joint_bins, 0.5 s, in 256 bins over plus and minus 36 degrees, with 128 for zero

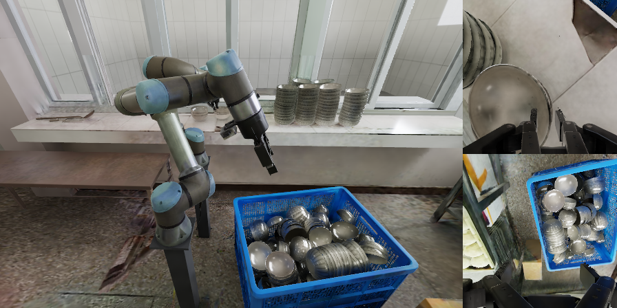R joints 44 -127 111 -95 -71 -40, 372 -343 288, 46 -1 -89, 3 100 0, 88. L joints 159 -98 115 -116 -102 -68, 87 730 108, 24 7 -97, -65 -73 -21, 26. Camera 269 -833 612, -3 86 -51, 100 3 0

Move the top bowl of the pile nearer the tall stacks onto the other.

128 128 128 128 128 128 255 128 128 128 128 128 128 0
